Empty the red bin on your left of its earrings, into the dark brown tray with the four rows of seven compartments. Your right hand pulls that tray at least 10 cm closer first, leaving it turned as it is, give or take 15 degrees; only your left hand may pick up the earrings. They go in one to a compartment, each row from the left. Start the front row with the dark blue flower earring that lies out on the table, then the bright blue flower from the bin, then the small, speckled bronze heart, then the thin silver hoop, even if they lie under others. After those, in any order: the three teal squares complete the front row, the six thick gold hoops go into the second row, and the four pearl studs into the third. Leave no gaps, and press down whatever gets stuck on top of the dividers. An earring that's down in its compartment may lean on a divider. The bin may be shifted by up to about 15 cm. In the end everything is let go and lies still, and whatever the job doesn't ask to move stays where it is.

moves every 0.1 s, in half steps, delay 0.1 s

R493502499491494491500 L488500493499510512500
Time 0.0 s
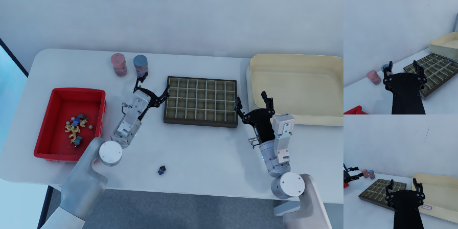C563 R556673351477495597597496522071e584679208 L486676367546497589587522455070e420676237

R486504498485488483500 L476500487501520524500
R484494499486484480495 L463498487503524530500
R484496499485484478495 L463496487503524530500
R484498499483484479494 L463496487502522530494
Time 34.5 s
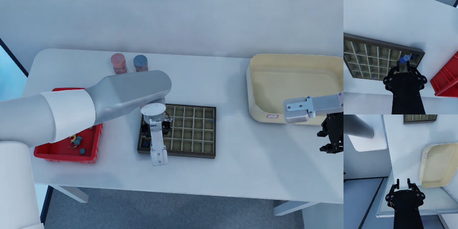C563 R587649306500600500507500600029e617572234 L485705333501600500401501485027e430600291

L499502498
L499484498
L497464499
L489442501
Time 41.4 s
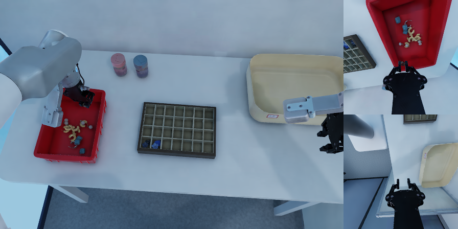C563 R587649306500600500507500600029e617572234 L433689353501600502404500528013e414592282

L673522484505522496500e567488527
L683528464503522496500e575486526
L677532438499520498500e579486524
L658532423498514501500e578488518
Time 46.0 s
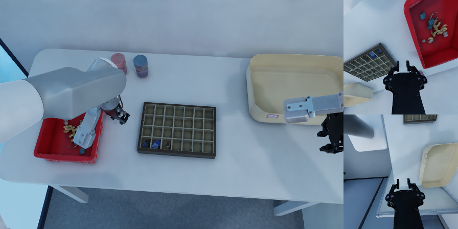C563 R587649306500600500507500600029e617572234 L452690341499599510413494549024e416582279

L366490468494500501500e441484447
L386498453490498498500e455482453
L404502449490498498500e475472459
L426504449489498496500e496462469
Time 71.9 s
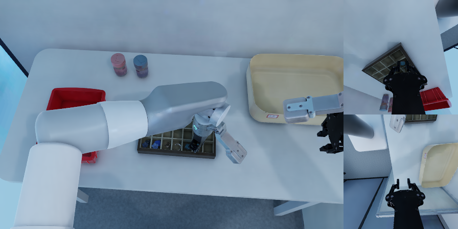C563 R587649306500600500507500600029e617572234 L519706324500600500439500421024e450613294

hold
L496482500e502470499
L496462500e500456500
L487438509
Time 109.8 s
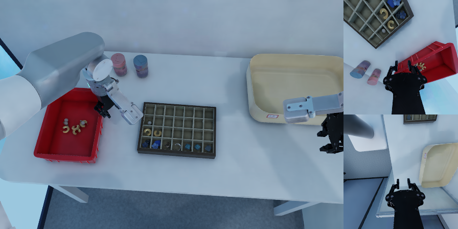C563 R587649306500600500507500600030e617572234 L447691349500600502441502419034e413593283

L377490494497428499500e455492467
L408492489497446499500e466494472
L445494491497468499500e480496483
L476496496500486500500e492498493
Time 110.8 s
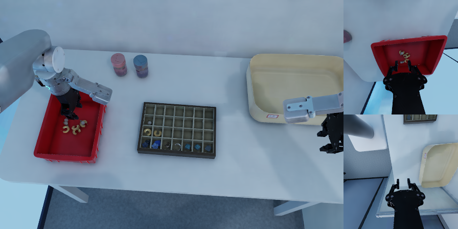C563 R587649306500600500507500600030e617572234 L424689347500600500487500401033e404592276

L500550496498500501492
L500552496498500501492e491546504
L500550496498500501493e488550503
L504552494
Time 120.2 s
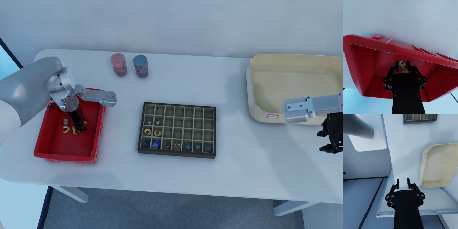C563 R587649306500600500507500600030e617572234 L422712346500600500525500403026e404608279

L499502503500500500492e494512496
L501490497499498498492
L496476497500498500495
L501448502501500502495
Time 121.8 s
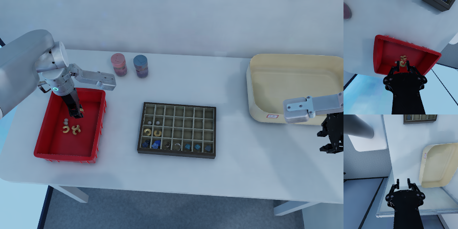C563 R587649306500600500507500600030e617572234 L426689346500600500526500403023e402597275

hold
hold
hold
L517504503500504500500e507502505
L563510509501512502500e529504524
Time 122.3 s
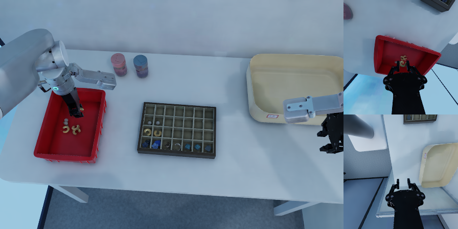C563 R587649306500600500507500600030e617572234 L427688346500600500525500403023e403597276

L627520514502524504500e560506546
L685530505501534502500e588512562
L719542484498540501500e607518564
L728546460498542501500e615526557
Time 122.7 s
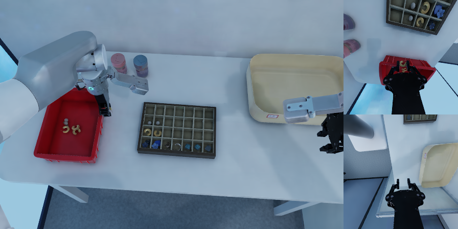C563 R587649306500600500507500600030e617572234 L453692348498600501510501400023e414599284

L713546440497540499500e609528545
L676538436496532495500e590524529
L610524453498520496500e559516516
L546510480500510500500e525508506
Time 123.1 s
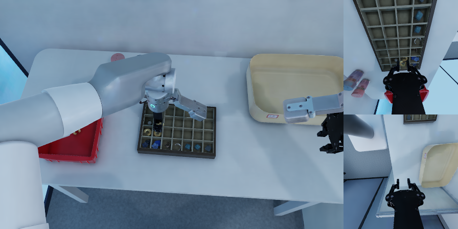C563 R587649306500600500507500600030e617572234 L490700339500600500486500401023e433603292

L511502495
hold
hold
hold
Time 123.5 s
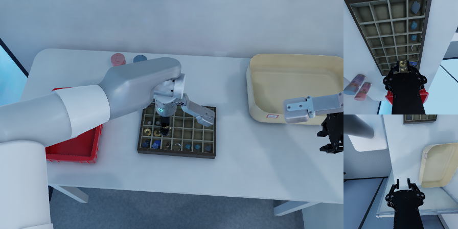C563 R587649306500600500507500600030e617572234 L493701337500600500483500401023e435604293

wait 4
L502510499
L502518499
L502520499
L500518500
L500516500
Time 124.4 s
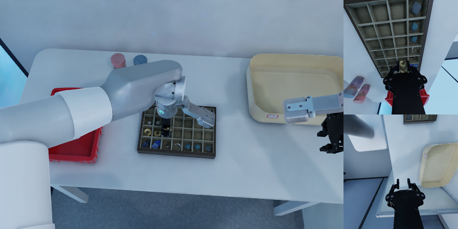C563 R587649306500600500507500600030e617572234 L494704337500600500483500401023e436606293

L498514501
L498510501500500500514
L497506499500500500511
L497502499500500500507
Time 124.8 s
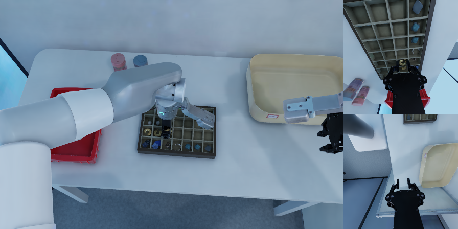C563 R587649306500600500507500600030e617572234 L494706337500600500483500401030e436607293

L498500501
L498482501
L496464500
L487440504
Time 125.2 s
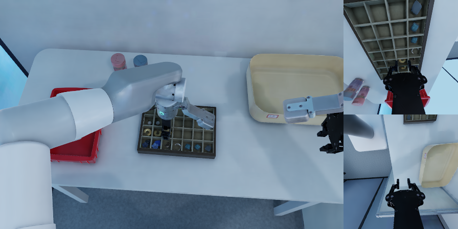C563 R587649306500600500507500600030e617572234 L494704336500600499483499401034e436606293

L480428505
L486452507
L494480505
hold
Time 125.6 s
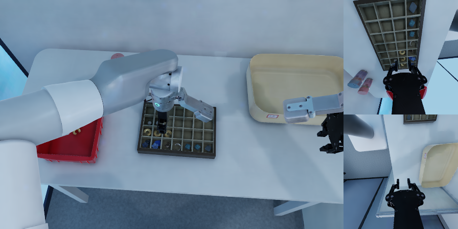C563 R587649306500600500507500600030e617572234 L492694337500600500483500401034e433600292

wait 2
L495498503e495500498
L486496512501504497500e488500497
L474494524504508494500e474500493
L454492534505512493500e462500490
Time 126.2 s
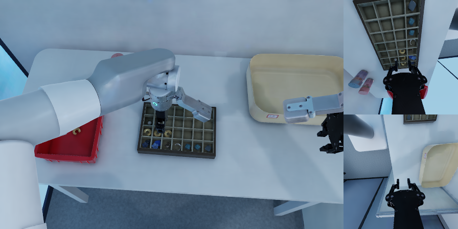C563 R587649306500600500507500600030e617572234 L490694338501600500480500402034e431600291

L437488540505516493500e453500485
L420488541506518495500e446500482
L406488539506520495500e442500477
L391488533505522497500e438502473
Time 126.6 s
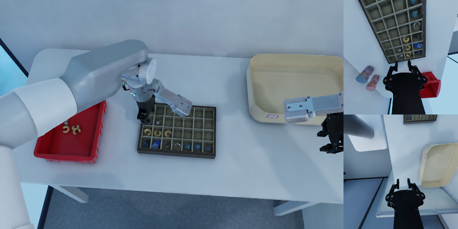C563 R587649306500600500507500600030e617572234 L478692345507600504466506406034e421600288

L379488526504524500500e435504467
L372490516503524501500e436504465
L367492505502524504500e439504461
L364496495499524507500e442506459
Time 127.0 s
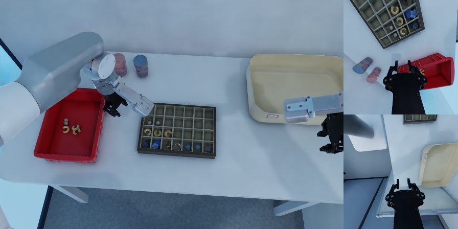C563 R587649306500600500507500600030e617572234 L454690349507600505448508415034e409601282

L369498486497522508500e447508459
L377500480496518506500e451506459
L393500477496516506500e459506462
L408500476496512506500e466504468
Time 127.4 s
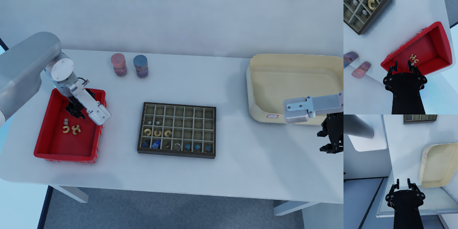C563 R587649306500600500507500600030e617572234 L429689346502600502433503425034e399602274

L433500482497510504500e477502476
L457500490e486502485
L480500496e495500494
L493498499
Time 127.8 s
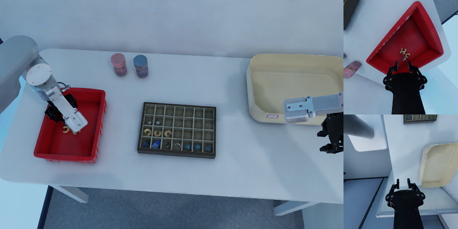C563 R587649306500600500507500600030e617572234 L417690343500600500429500430034e395603270

hold
hold
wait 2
L501520502495500507500
L502538504488500512500
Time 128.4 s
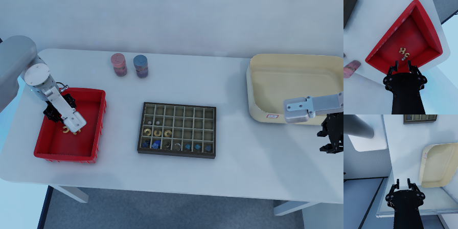C563 R587649306500600500507500600030e617572234 L416690343499600500429499429034e396603271

L506550504483502515500
L506552504483502515500e565504555
L507554501483502515500e568506553
L502548504485502519500
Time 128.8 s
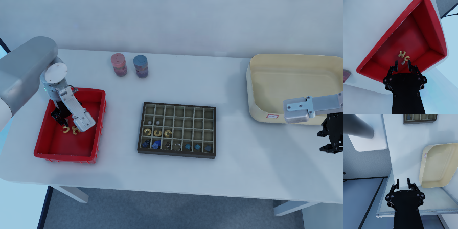C563 R587649306500600500507500600030e617572234 L417699344490599489430485430034e404605279

L501546502492500511500
L499550494
L494538492
L496528493
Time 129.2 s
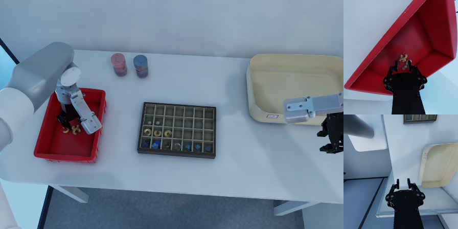C563 R587649306500600500507500600030e617572234 L417707344485598484431478431034e412608284

L498518496
L498514496
L499508498500502500495
L502504499500502500495
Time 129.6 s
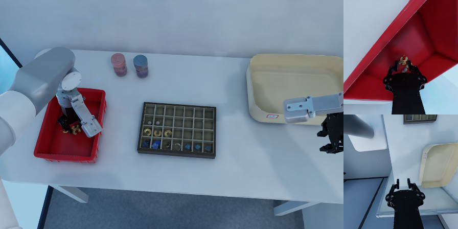C563 R587649306500600500507500600030e617572234 L416710343484598484431478431033e412610284

L502504499500500500492
L502504499498500501492
L502504499498500501492
L502504499500500500492
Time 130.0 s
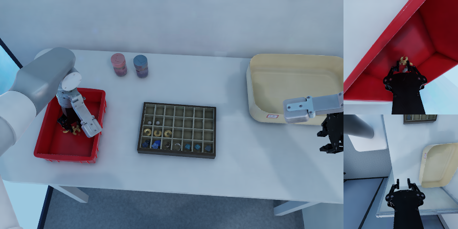C563 R587649306500600500507500600030e617572234 L416711343484597484431478431024e412610285

L502490499500500500492
L502476499500500500495
L504450500506500495495
L508430503514500487506
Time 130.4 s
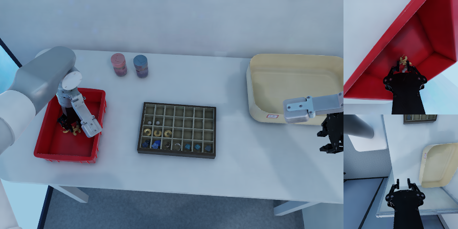C563 R587649306500600500507500600030e617572234 L417708342485598484430478432023e410608283

L513422505516498483500
L518424505517498485500
L522432505517500485500e465458459
L524436504517500485500e467462460
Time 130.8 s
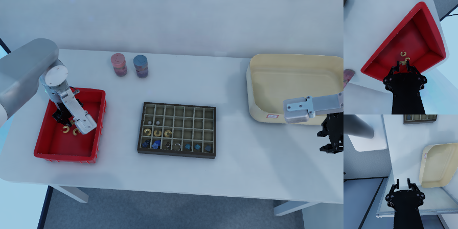C563 R587649306500600500507500600030e617572234 L420695342495600494429492430023e402600276

L510460502510498493500
L501482502
hold
hold
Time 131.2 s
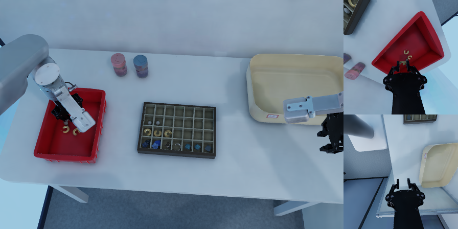C563 R587649306500600500507500600030e617572234 L423688343500600500429500430023e398596272

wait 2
L512500507e509500509
L554504520501504502500e530502530
L615510531503508505500e559504553
L676518527503512505500e590510570
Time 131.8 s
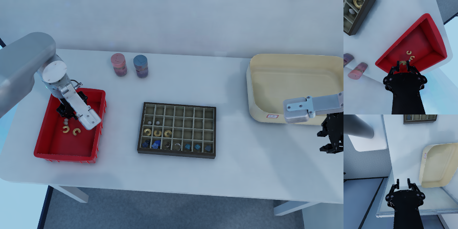C563 R587649306500600500507500600030e617572234 L429689345499600501429500430023e403597275

L717528512501516502500e613520576
L741538487500518500500e626528570
L743542459496516497500e631536558
L725540437494514496500e621538543
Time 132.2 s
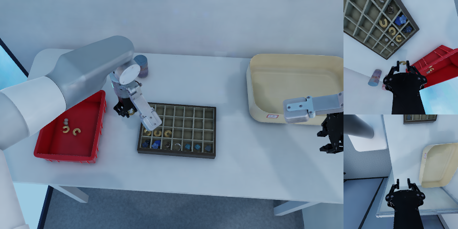C563 R587649306500600500507500600030e617572234 L471694347497600503424500435023e422600288

L677532434496512495500e597534526
L613522449496510495500e562522512
L549510476e527510505
L513504496
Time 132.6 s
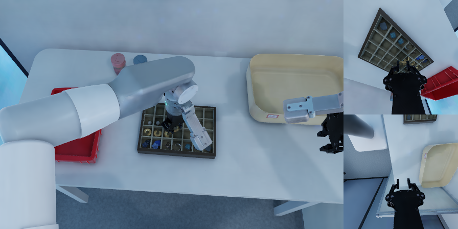C563 R587649306500600500507500600030e617572234 L501699336500600500419500441023e439605294

hold
L504500500
L504500500
hold
hold
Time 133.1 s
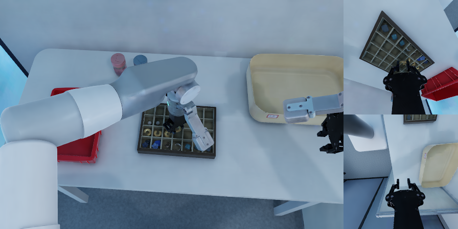C563 R587649306500600500507500600030e617572234 L502699336500600500419500441023e440606294

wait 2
L500516500
L499532498
L498532496
L498524496e513494500
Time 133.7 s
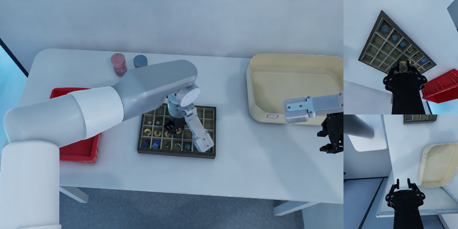C563 R587649306500600500507500600030e617572234 L502702336501600500419500441023e441607294

L500516500e516488501
L495510504
L497504504501500502514
L499502503500500500511
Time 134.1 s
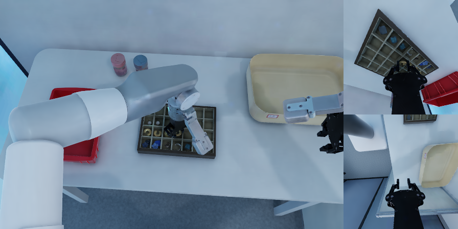C563 R587649306500600500507500600030e617572234 L502706336500600500420500441025e443607294

L498500501500500500507
hold
L497482499e504474498
L496464500e500462496
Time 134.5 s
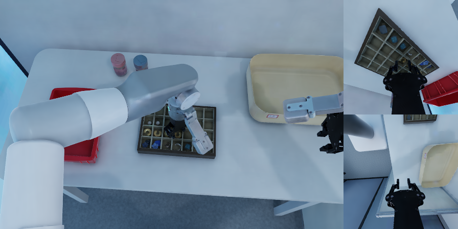C563 R587649306500600500507500600030e617572234 L502705336500600499420500440034e443606294

L488438508
L480428505
L486452507
L495482504
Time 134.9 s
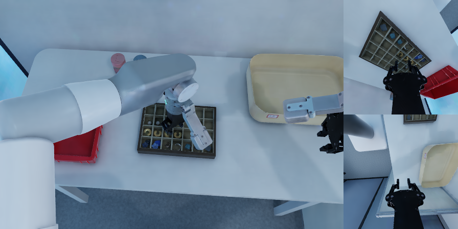C563 R587649306500600500507500600030e617572234 L500695336500600499420500440034e441599293

hold
hold
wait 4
L478496511501496502500e490494498
L425492532504488503500e463484492
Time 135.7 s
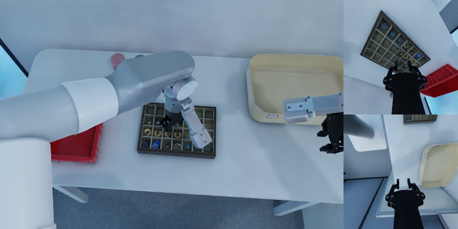C563 R587649306500600500507500600030e617572234 L499694336500600500420500440034e439597292

L352484552505476506500e428474480
L290476558505464506500e398466465
L257474545504456505500e381464449
L247476519501454502500e380470436
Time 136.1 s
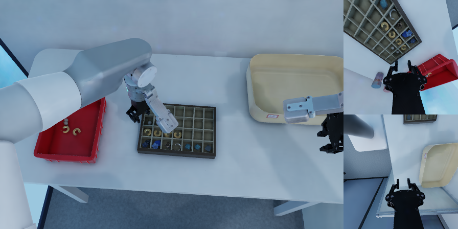C563 R587649306500600500507500600030e617572234 L468691345496600502432499427034e425593287

L266484490499456498500e386480427
L304492469499460494500e400488427
L356500461498468492500e425496437
L414502471499480494500e455500458
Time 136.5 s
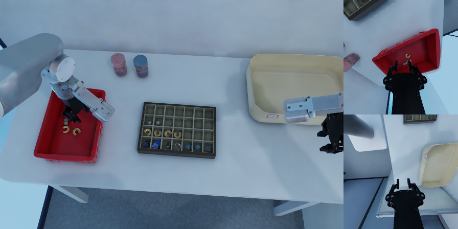C563 R587649306500600500507500600030e617572234 L425689342498600500456499410034e405589275

L467502487501492497500e482500482
L495500498
hold
hold
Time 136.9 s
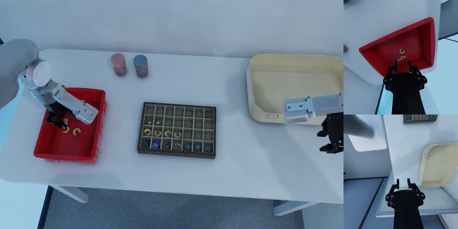C563 R587649306500600500507500600030e617572234 L418689340500600500461500408034e399589271

hold
L498520501
L500542500
L497556495
L497558495e488548508
L498556496e485556505
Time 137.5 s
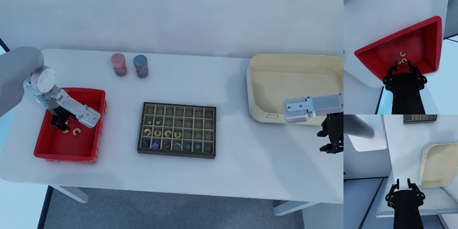C563 R587649306500600500507500600030e617572234 L418696340500600501461501408034e400592272

L502558495
L499556494
L498550496
L501538497e494540501
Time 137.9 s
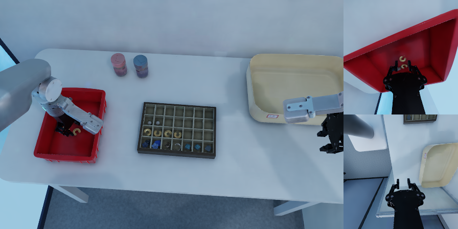C563 R587649306500600500507500600030e617572234 L417707340500600500461500408034e399600273

L501528497e489540496
L502520495
L497516495
L498508501500500500495
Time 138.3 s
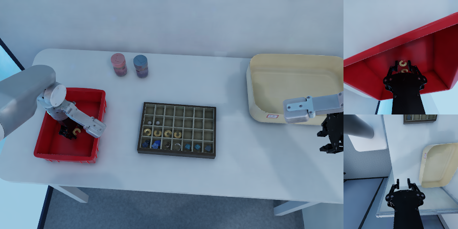C563 R587649306500600500507500600030e617572234 L418712339500600500461500408034e398606274

L498504501500500500495
L498502501500500500492e494514496
L501502502500500500492e494514496
L499504498499498498492
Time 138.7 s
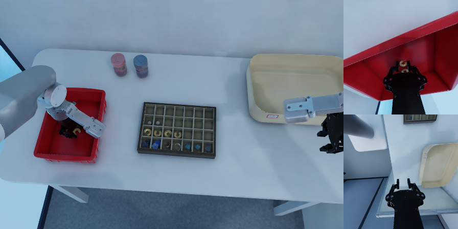C563 R587649306500600500507500600030e617572234 L418712340500600500460500408026e397607273

L496504497500498500492
L497490499500500500492
L497476499500500500495
L505448502500500500495
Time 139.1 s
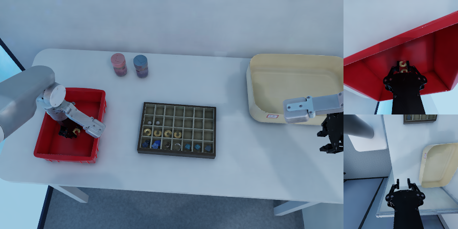C563 R587649306500600500507500600030e617572234 L417711339500600500461500408023e397607273

L512426503500500500506
L521418507
L524420508
L528426507
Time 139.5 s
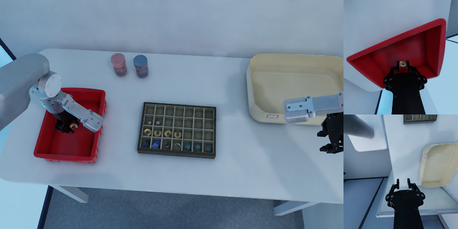C563 R587649306500600500507500600030e617572234 L419699339499600498461498408023e395602271

L529432506
L520458504
L509484505e504484498
L503496501e503488501
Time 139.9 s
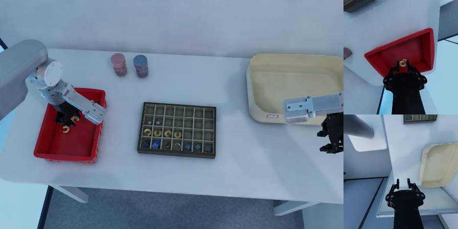C563 R587649306500600500507500600030e617572234 L424689339500600499462499408023e395598269

L501496502
L504496503
L504498503
hold
